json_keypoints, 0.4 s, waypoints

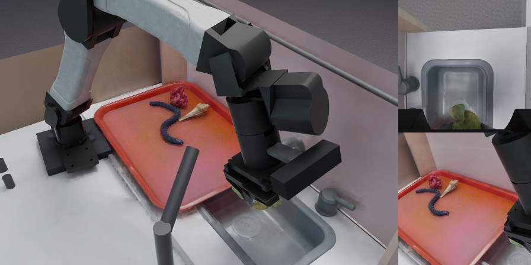R 227 -395 107, 17 -29 -94, -98 -11 -15, 34. Camera -44 -704 557, 36 69 -63, 88 -47 0
{"arm": {"points": [206.6, -361.0, 220.5, 254.1, -392.3, 111.4, 200.8, -398.4, 103.4]}}

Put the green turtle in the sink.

{"arm": {"points": [236.9, -392.2, 179.2, 278.6, -419.2, 67.8, 235.3, -425.1, 61.7]}}
